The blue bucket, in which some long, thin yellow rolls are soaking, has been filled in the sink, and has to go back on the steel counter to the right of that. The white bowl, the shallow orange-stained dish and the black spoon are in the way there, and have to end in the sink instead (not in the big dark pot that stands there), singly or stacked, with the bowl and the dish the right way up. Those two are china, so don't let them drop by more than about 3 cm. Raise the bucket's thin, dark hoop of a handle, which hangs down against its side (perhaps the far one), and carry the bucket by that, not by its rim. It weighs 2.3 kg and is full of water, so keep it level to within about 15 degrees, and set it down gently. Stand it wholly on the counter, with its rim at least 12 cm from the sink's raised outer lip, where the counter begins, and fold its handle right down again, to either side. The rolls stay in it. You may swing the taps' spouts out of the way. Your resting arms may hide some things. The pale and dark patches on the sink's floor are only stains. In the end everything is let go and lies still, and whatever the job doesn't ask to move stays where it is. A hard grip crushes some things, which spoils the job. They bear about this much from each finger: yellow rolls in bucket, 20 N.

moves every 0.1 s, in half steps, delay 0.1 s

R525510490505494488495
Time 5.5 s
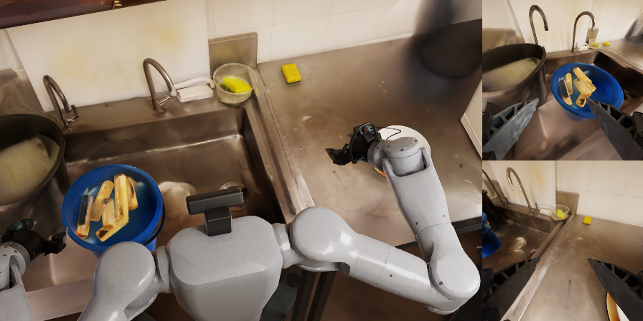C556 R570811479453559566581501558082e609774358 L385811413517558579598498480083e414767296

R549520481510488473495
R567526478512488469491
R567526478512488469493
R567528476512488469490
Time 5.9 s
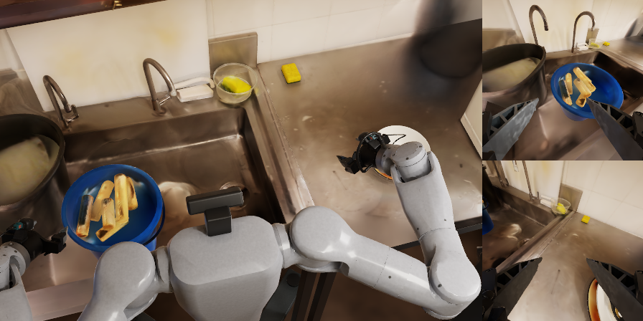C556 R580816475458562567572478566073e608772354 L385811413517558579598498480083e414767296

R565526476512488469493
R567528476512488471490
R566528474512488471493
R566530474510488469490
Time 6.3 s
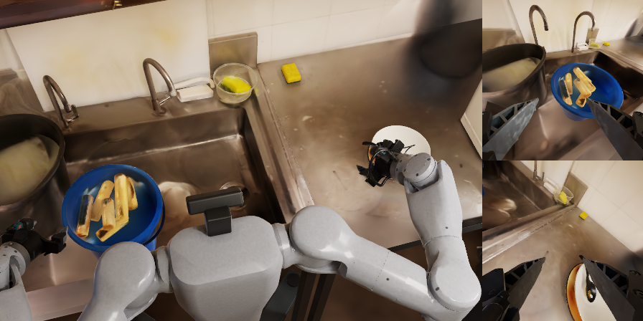C556 R591820471464563569560459569062e606770350 L385811413517558579598498480083e414767296

R564528474510488469493
R565526476512488469490
R566528474512488471493
R566528474512488471490
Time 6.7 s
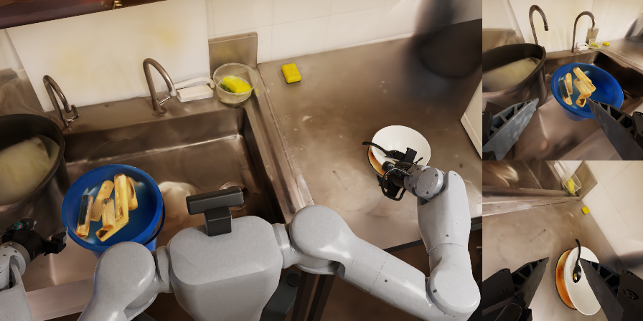C556 R603825467471564571540441570051e604769347 L385811413517558579598498480083e414767296

R566528474512490469493
R563528476512490469490
R563526476512488471493
R559526480510488473490
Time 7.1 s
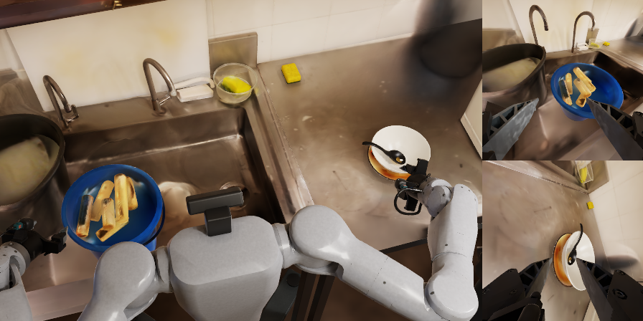C556 R616830462478563575518427566039e603770344 L385811413517558579598498480083e414767296

R551526485511492477493
R537520490509492483500
R530520494505494488493
R526518498505496490494
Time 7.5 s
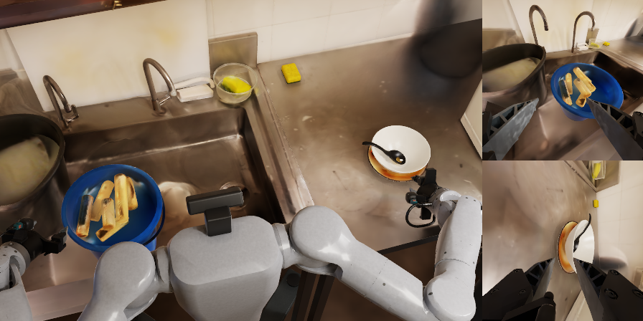C556 R625835459483561577501422562030e602773344 L385811413517558579598498480083e414767296

R516516503505496492500
R512512503503498492500
R510510501502498494500
R508508501502498496500
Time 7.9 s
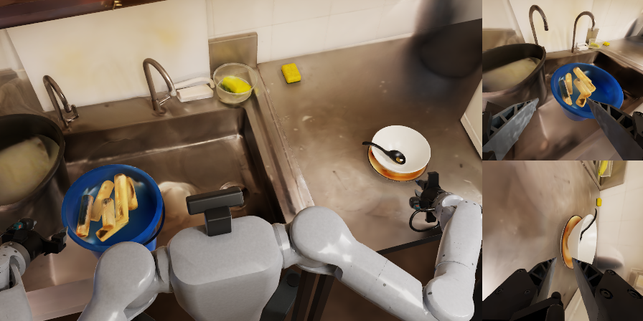C556 R629838459485560579494420560026e602775344 L385811413517558579598498480083e414767296

R508508501502498496500
R508508501502498496500
R508508501502498496500
R506506502502498496500
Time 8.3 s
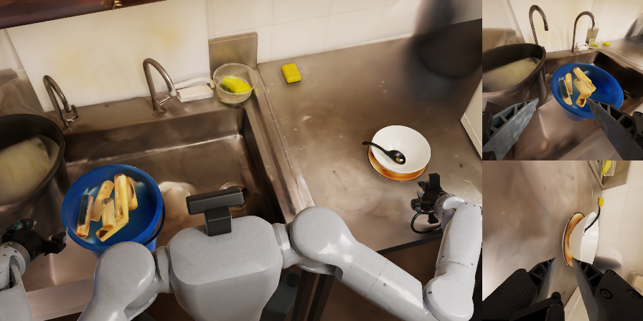C556 R630839459486559579491420559026e602776345 L385811413517558579598498480083e414767296

hold
hold
hold
hold
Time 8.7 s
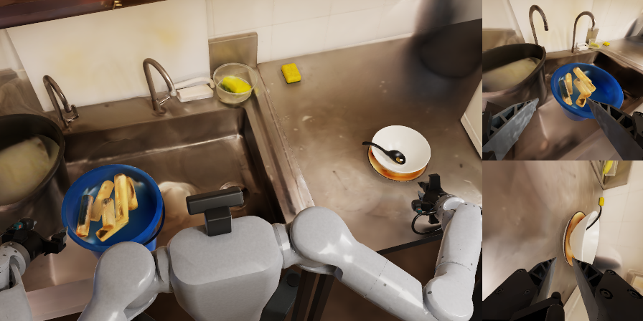C556 R631840459486559579490419558026e603777345 L385811413517558579598498480083e414767296

R489514521
R479528541
R477534552500498500495
R483534551500498500495
R489526543
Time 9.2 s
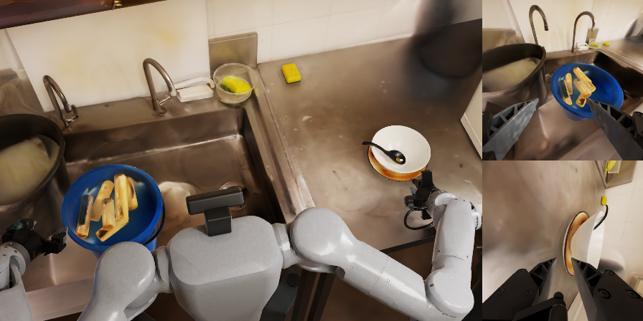C556 R628846468486559579490419558022e605779351 L385811413517558579598498480083e414767296

R492518533
R497510518502500500479
R498504506502500500479
R500500500500500500491
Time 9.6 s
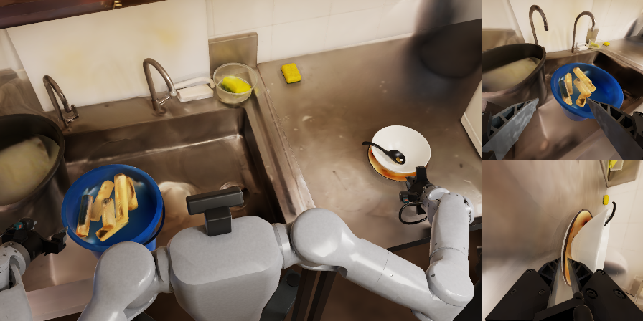C556 R626848472485559580489419558003e607780355 L385811413517558579598498480083e414767296

hold
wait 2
R502486500
R502472500
R500450500
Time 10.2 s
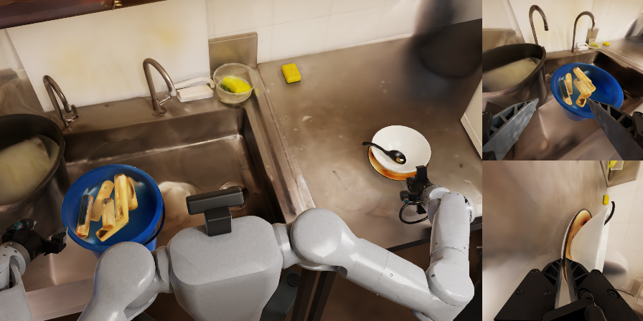C556 R627847472486560579489420559003e607780355 L385811413517558579598498480083e414767296

R498430504
R498414506
R498408504
R500406504
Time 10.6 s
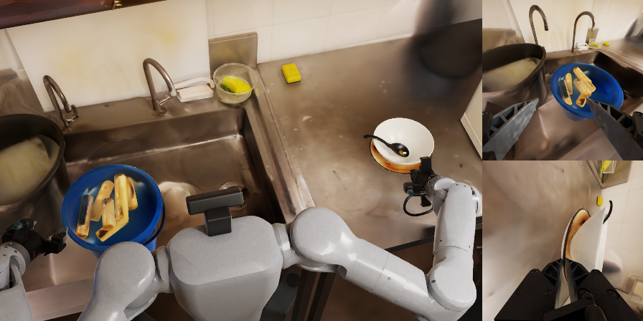C556 R627835471486560578490420559003e606776352 L385811413517558579598498480083e414767296

R500406504
R500440504
R500474504
R498494500
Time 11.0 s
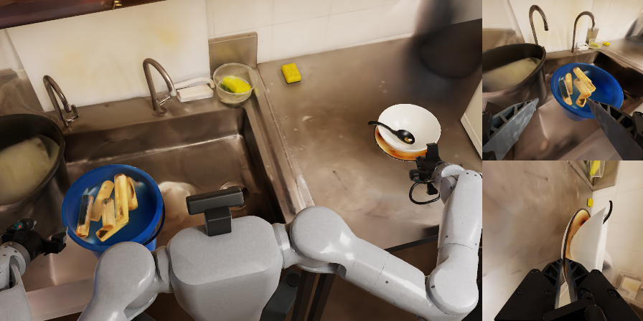C556 R627822472486560579489420559003e606773350 L385811413517558579598498480083e414767296

R498494502
R498494502
R498494502
R498494502
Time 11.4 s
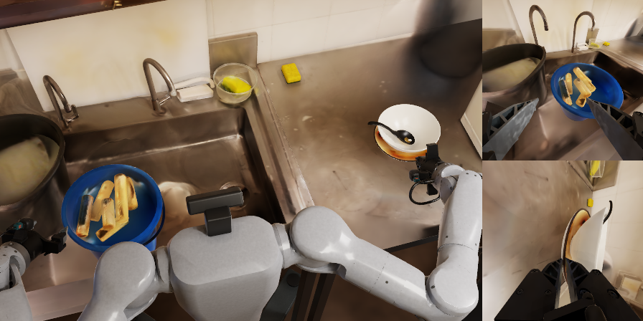C556 R627822472486559579489420558003e606773350 L385811413517558579598498480083e414767296

R500496502
hold
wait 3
R493500508e502498506
R472498530500496500498e509496519
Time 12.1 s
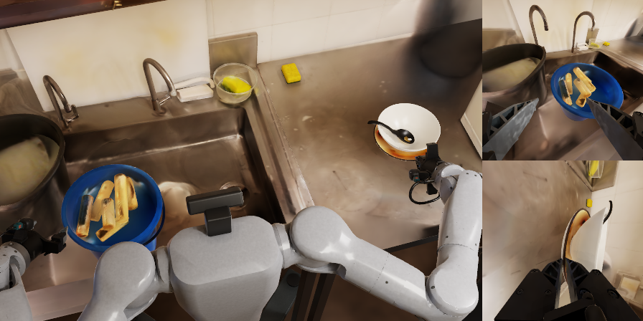C556 R627821472486559580490419558003e606773351 L385811413517558579598498480083e414767296

R438498558500488500498e519492541
R399500585502482498498e526488562
R364502601502476498498e529486582
R328508605500472498498e529484600
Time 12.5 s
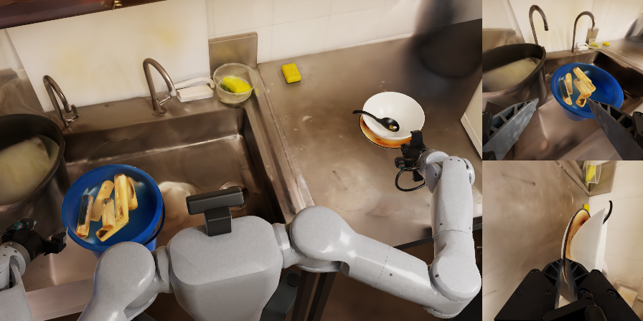C556 R611820487480558579484418555003e610771362 L385811413517558579598498480083e414767296

R298512601500470500498e522484617
R269518585500466500498e514484627
R251526562498464500498e503486636
R240532535498462500498e489488639
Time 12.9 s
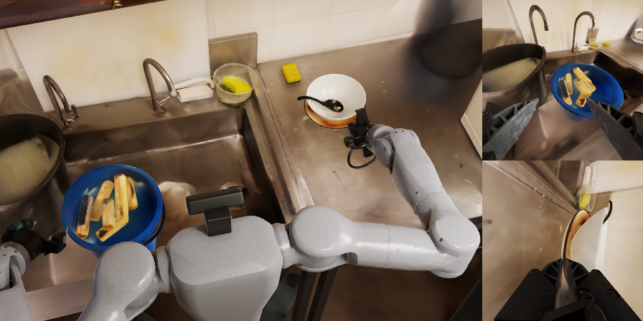C556 R576822504467557576475418551003e612769381 L385811413517558579598498480083e414767296

R238536505498462500498e477492640
R244538476496464500498e465498635
R258540449494466500498e454502625
R281530432496466498498e447500614
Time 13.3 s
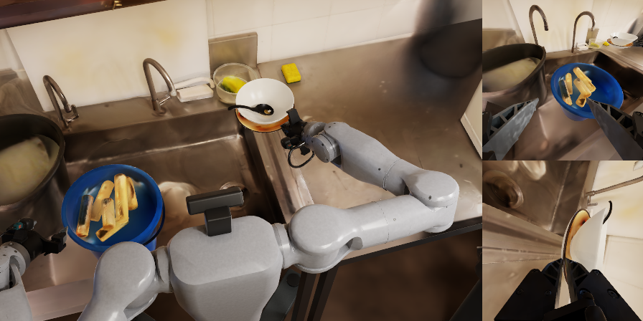C556 R528829504452558566465418546003e608768407 L385811413517558579598498480083e414767296

R309522424500470500498e444502598
R340524418498474500498e445504582
R375522422498478498498e450506565
R410516436498482500498e461506547
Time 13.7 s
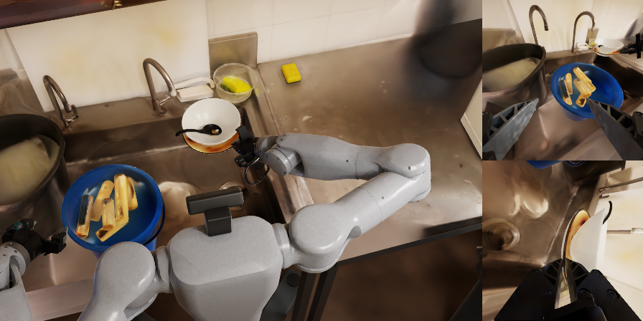C556 R493833491441559556457419540003e598768424 L385811413517558579598498480083e414767296

R445510457498488500498e476504528
R479508481e489502513
R494504494
R498502498
